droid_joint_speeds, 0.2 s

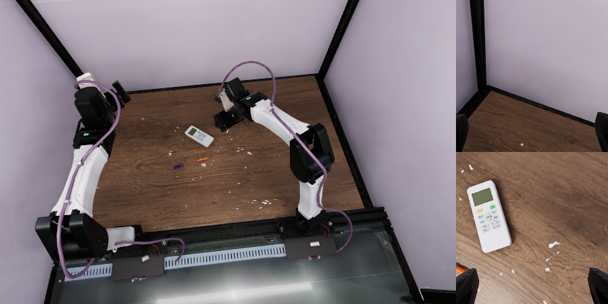R joints 28 110 92 -40 -6 -2, 422 -57 146, 41 34 -84, 54 -84 -8, 86. L joints -1 77 68 -5 -12 -16, 443 334 342, 95 22 -23, 26 -94 20, 96. Camera -145 -25 921, 48 -3 -88, -11 -99 -2

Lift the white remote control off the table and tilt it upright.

[0.21, 0.44, 0.38, -0.11, 0.01, -0.20, 0.11, 0.00, 0.00, 0.00, 0.00, 0.00, 0.00, 0.01]
